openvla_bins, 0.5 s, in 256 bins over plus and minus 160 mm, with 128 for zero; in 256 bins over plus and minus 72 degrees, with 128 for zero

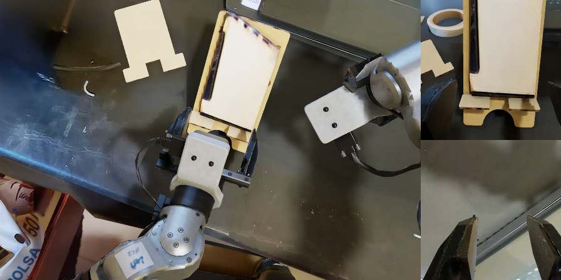R 188 -54 812, -4 5 100, -48 -88 2, 42. L 12 -17 819, 29 -80 52, 95 31 -6, 79. Camera 881, 0 -15 -99

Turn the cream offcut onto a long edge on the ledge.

128 128 128 128 128 128 139 128 128 128 128 128 128 255
